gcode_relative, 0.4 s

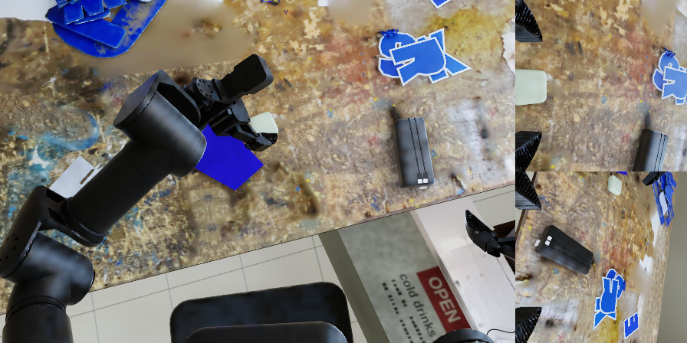R 266 -436 154, 75 31 -59, 37 -93 -2, 105. L 498 -69 87, 15 -56 -82, -97 -26 0, 99. Camera 157 -8 1046, 23 -3 -97, -14 -99 0

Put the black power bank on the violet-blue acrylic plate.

T1 G91 G1 X55.0 Y13.6 Z-33.0 A2.7 B1.5 C-10.5 S105.2
T2 G91 G1 X0.2 Y-0.1 Z0.3 A0.0 B0.0 C0.0 S97.6
